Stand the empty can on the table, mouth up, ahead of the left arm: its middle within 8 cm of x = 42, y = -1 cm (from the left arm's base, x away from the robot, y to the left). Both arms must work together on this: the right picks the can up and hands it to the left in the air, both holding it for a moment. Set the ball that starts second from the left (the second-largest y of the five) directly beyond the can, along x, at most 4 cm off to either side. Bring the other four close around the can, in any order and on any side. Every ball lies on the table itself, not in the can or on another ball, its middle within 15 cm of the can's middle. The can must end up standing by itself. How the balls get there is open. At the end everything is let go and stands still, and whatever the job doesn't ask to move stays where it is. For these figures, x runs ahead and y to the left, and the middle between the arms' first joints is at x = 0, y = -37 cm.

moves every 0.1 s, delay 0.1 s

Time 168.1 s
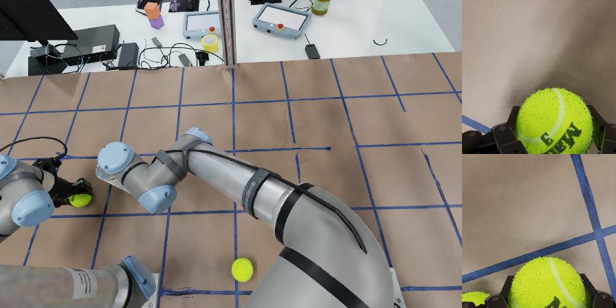C566 R428690299500600500471500404064 L352693295500600500585500552064

R499506499
R500504499
R500502499
hold
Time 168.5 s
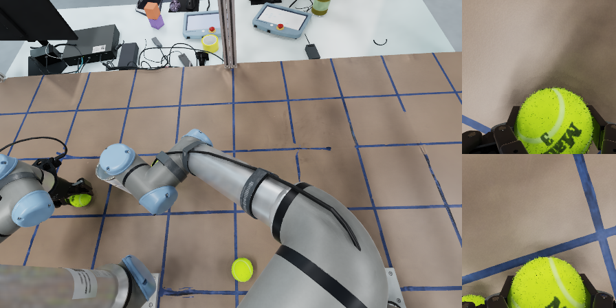C566 R428692299500600500471500404064 L352693295500600500585500552064

hold
hold
hold
R500499500500500500524 L500493500
R500499500500500500524 L500486500
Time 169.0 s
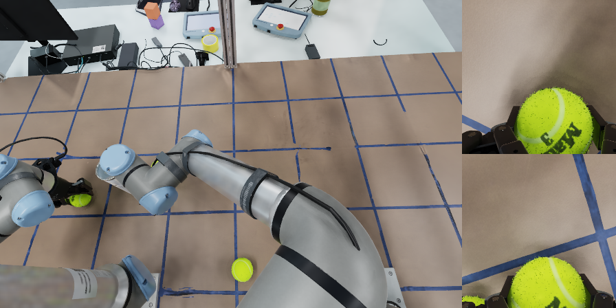C566 R428692299500600500471500404064 L352693295500600500585500552064

R500491500500500500524 L500468504
R500482500500500500524 L499450508
R503458498500500500524 L507442522501501500490
R505435496500500501508 L516439535501502500490
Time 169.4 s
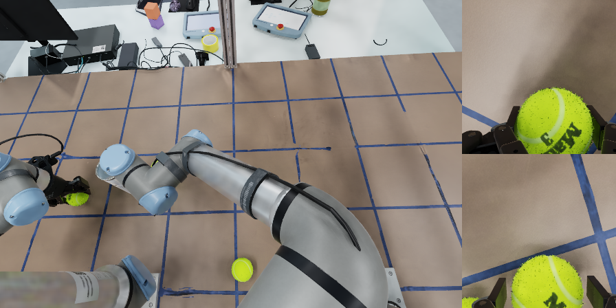C566 R428690299501600499471500404088 L353686296500600499586500552064

R525432479500501501500 L531448547501504500490
R543436463500503501500 L542457556500505500490
R562452447500505501500 L553470559500506500490
R575468436500507500500 L560479560500507500490
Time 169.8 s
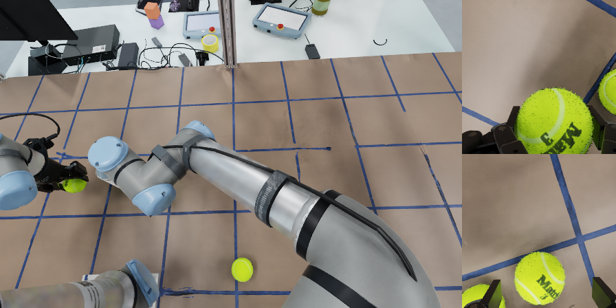C566 R434675293500600499470499405087 L360674308500600500587500549064

R582481430500509500500 L566488558500507500490
R586490427500510500500 L569493557500507500490
R588495426501510500500 L572499554500507500490
R589497425501510500500 L574504551500507500490
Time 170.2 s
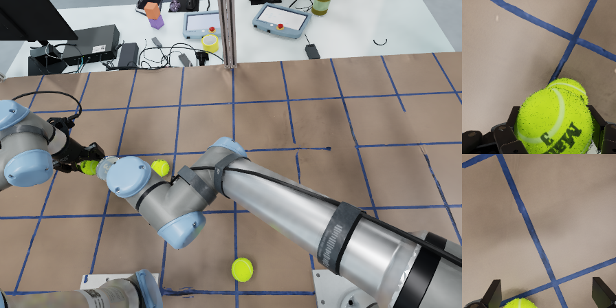C566 R454670276500600499463499407087 L376671322501600500590500544064

R589499425501510500500 L575515544500507500490
R589499425500510501500 L575525538500506501490
R588503425500510501500 L562538526500505501490
R588505425500510501500 L549548515500503501490
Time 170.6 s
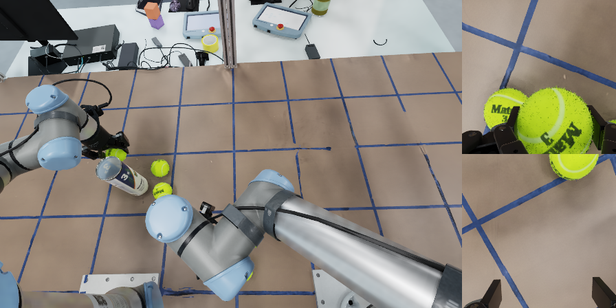C566 R475670258501600500456500410087 L394675332500600499592500539064

R579514433500508501500 L532550508
R570522441500506500500 L519550502
R551526457500504500500 L510540501
R535527471 L505531500
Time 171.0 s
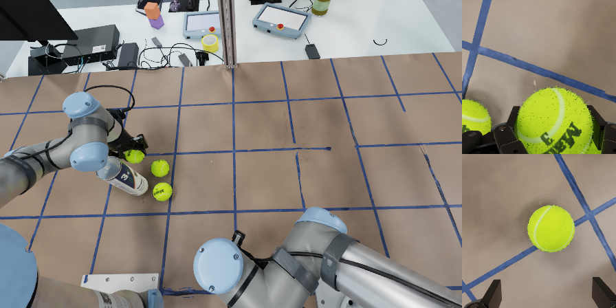C566 R494673242500600500450500413087 L401687334500600500593500537064

R520520483 L503520500
R511513492 L502512500
R505507496 L501506500
R502503499 L501503500
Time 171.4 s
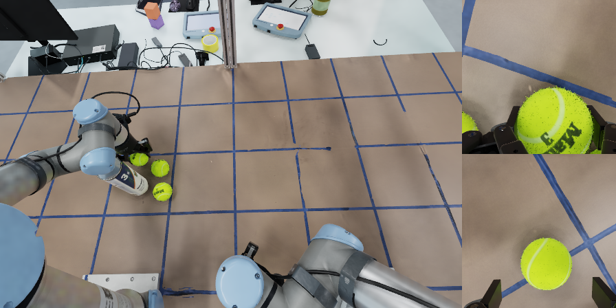C566 R499678238500600499449500414087 L402692334500600500593500537064

hold
hold
hold
hold
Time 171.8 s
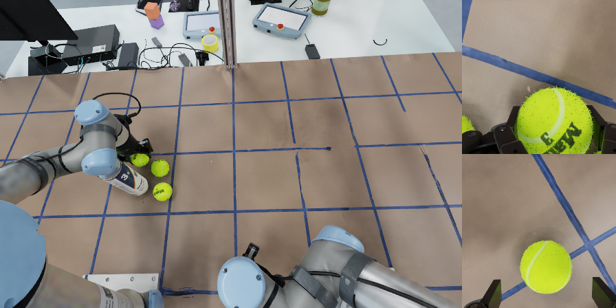C566 R499678238500600500449500414087 L402692334500600500593500537064

hold
R500502500 L499499500500500500524
R501505499 L499499500500500500524
R501511498 L499491500501500500524
R502517496 L499484500501500500524
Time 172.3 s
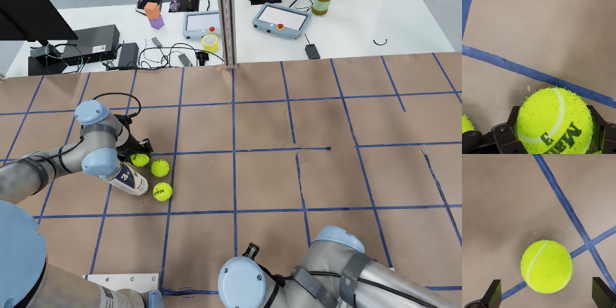C566 R499679238500600500449500414087 L402692333500600499593500537071

R502522496 L498463501501500500517
R501525496 L496445501
R501527497 L478435504
R500528498 L461431506
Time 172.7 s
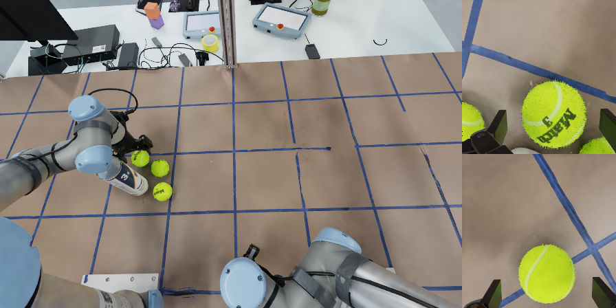C566 R499684237500600500449500414087 L401683333500600500593500537088

R500528498 L441439508
R500527498 L426448510
R500523499 L422460510
R500519499 L423470510
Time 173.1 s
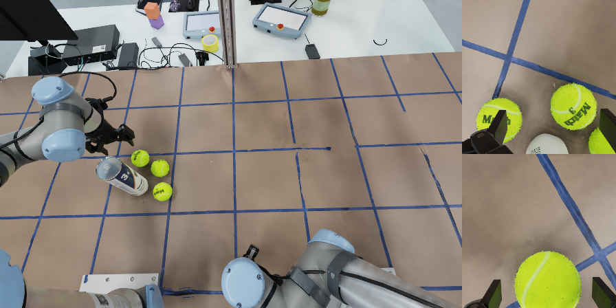C566 R499690237500600500449500414087 L387669335500600500593500537088

R500512499500500500460 L437479508
R501506499500500500460 L451486506
R501503499500500500460 L468492504
R501501499 L481496503
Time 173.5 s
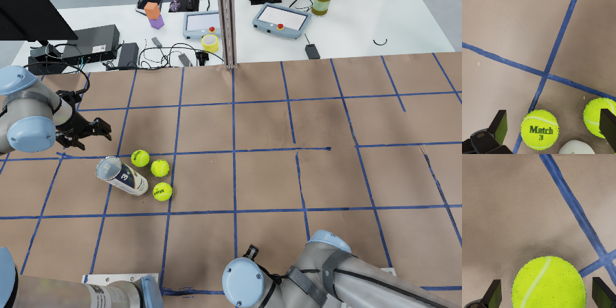C566 R499693237500600500449500414079 L372664337500600500593500537088

R500501499500500500460 L490498502
R500501499500500500460 L495500501
R500501499500500500460 L497500501
R500501499500500500460
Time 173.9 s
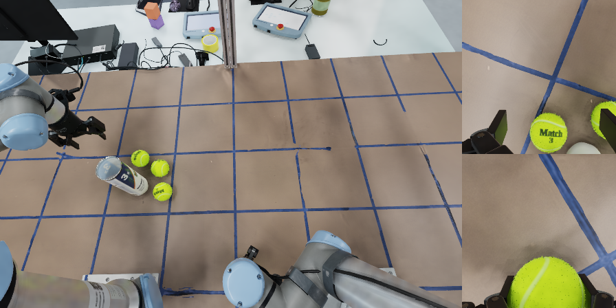C566 R499693237500600500449500414064 L370664338500600500593500537088

hold
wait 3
R500492499
R500484499
R495462504
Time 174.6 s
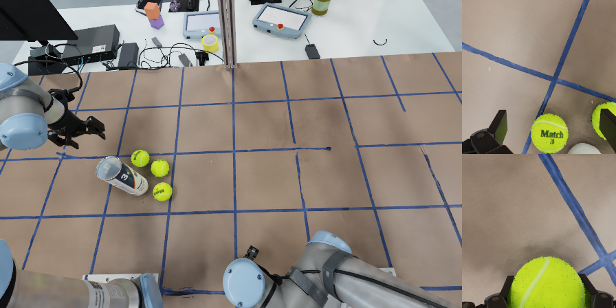C566 R500692237500600500449500414064 L369664338500600500593500537088

R488442510
R470437524500504500490
R454438537500508500490
R437451548500514500490
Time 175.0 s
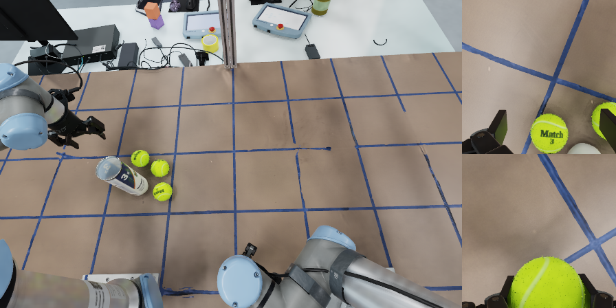C566 R495680240500600500447500415064 L370664338500600500593500537088

R425464555500518500490
R416478557500521499490
R410488558500523499490
R406494555499524500490
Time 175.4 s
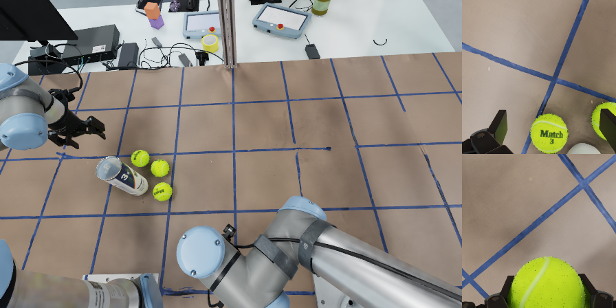C566 R477671254500600500435500424064 L370664338500600500593500537088

R403497553499524500490
R401499549499525500490
R399500546500525500490
R397502542500525500490
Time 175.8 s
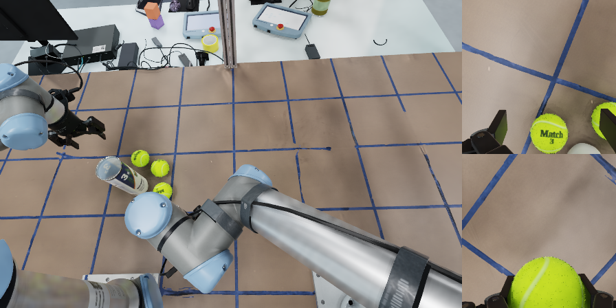C566 R454670267500600500420500440064 L370664338500600500593500537088

R395504539500525500490
R396512534500523500490
R397520531500522500490
R411536523500517500490
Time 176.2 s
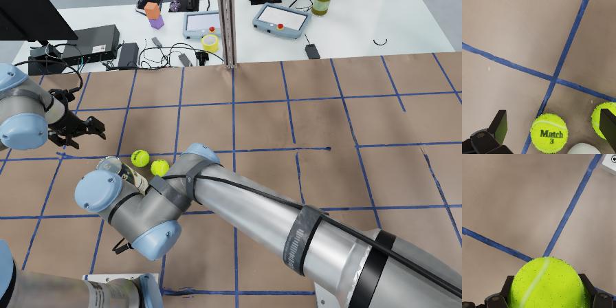C566 R430671277500600500410500457064 L370664338500600500593500537088

R426550517500512500490
R449556510500507499490
R468558505499504499490
R482549502
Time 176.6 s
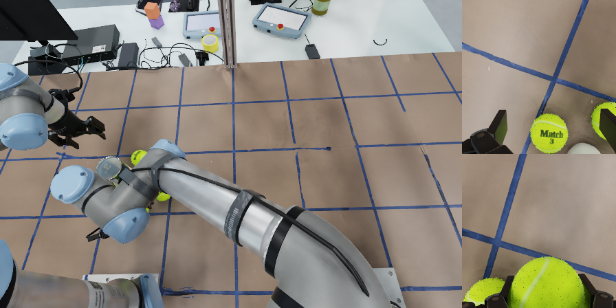C566 R413682282500600500406500466064 L370664338500600500593500537088

R491539500
R495526499
R497516499
R498509498
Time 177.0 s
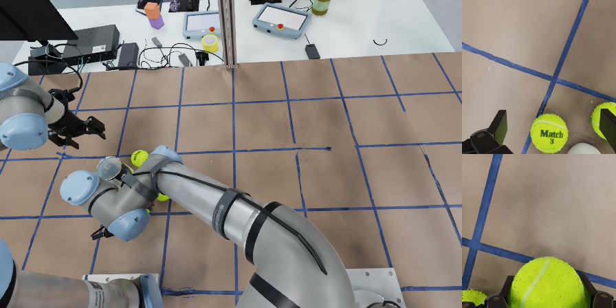C566 R411691282500600500405500467064 L370664338500600500593500537088

R499506498
R499504498
R499503498
R500502498
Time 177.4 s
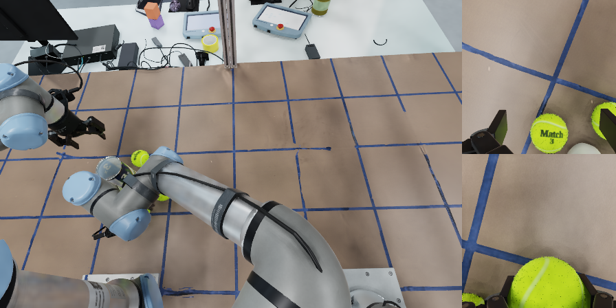C566 R411692282500600499405500467064 L370664338500600500593500537088

hold
hold
hold
hold
R500499500501500500524
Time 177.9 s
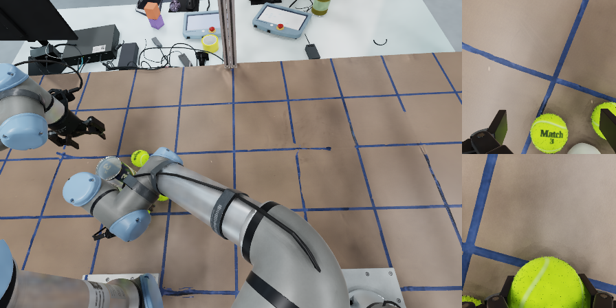C566 R411692282500600499406500467064 L370664338500600500593500537088

R500498500501500500524
R500490501501500500524
R500481501500500500524
R500457501500500501524
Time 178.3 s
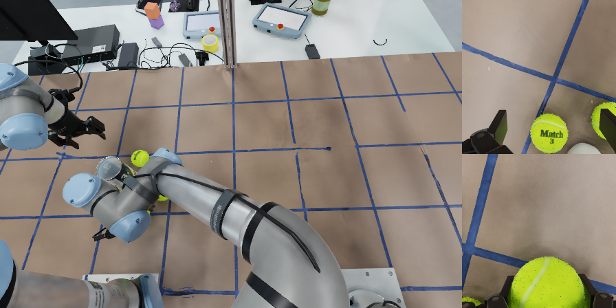C566 R411692281501600500406501467079 L370664338500600500593500537088

R500436500500500501508
R500424497
R502419494
R502431492
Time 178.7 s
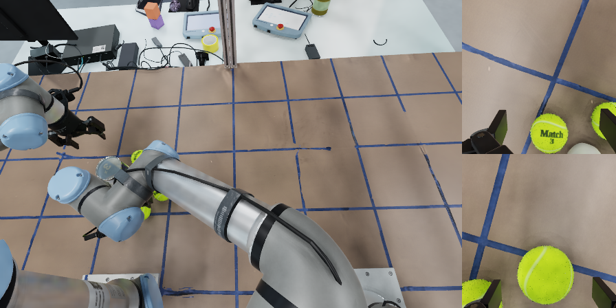C566 R411678281500600500406500467087 L370664338500600500593500537088

R503445491
R502463493
R501477495
R500487497
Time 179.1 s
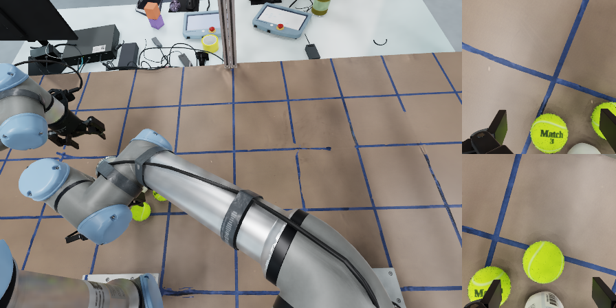C566 R412666279500600500406500467087 L370664338500600500593500537088

R500492499
R499495500
R499497500
R499498500
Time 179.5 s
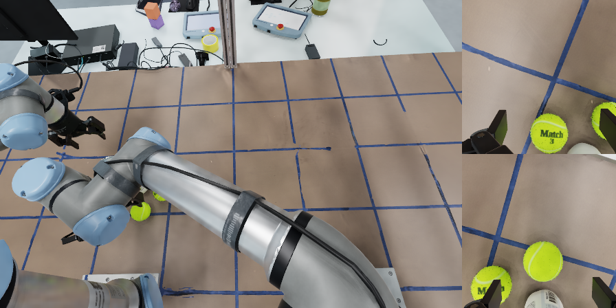C566 R412664279500600500406500467087 L370664338500600500593500537088

hold
hold
hold
hold
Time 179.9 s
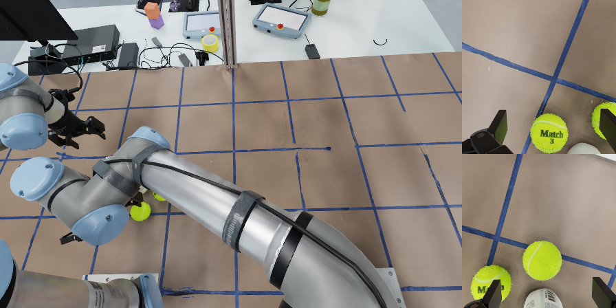C566 R412663279500600500406500467087 L370664338500600500593500537088

hold
hold
hold
hold
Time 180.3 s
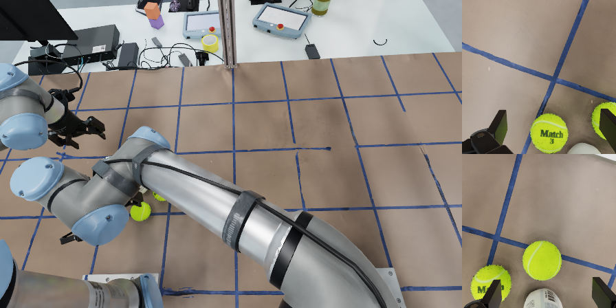C566 R412663279500600500406500467087 L370664338500600500593500537088

hold
hold
hold
hold
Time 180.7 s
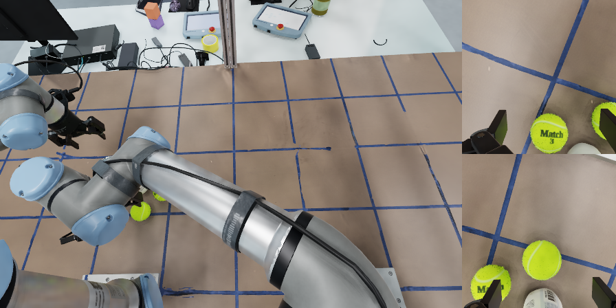C566 R412663279500600500406500467087 L370664338500600500593500537088

hold
hold
hold
hold
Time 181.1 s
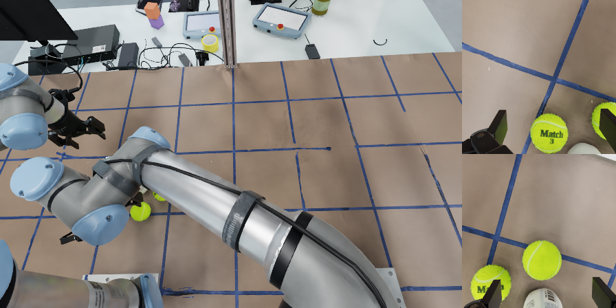C566 R412663279500600500406500467087 L370664338500600500593500537088

done
